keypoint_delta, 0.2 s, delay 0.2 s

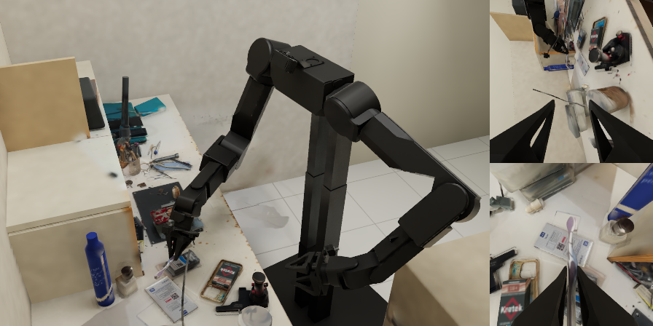R -221 1149 1163, -27 79 -55, -90 0 44, 16. L 130 1046 991, -89 34 30, 32 94 -11, 54. Base. Camera 1261, 0 56 83, 100 0 0

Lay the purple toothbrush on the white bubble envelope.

R498516461493501505520501489 L500500500500500500500500500 B500500500
